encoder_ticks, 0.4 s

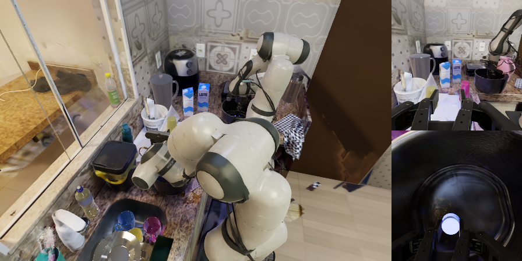R joints 1 -11 -81 -159 -14 154 -62, 109 -658 68, 6 6 -100, -8 -99 -7, 33. L joints -57 -3 29 -144 -106 116 141, 386 -127 307, 1 -99 -16, -100 -1 2, 42. Camera 72 623 1031, 19 -72 -66, -97 -26 0
2062,1928,1129,238,1884,3796,1348,33,1401,2013,2378,410,846,3365,3653,42

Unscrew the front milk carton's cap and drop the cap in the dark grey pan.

1903,2214,1423,279,2474,3871,930,0,1369,2034,2345,437,759,3396,3683,42
